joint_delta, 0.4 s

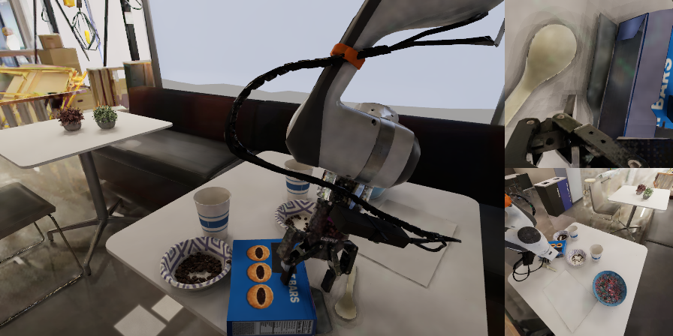R joints 2 31 13 -133 81 163 -26, 474 154 25, 13 44 -89, 63 66 41, 87. Camera 331 519 444, 53 -74 -42, -82 -57 -1

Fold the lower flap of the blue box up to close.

R499498507492515503485501
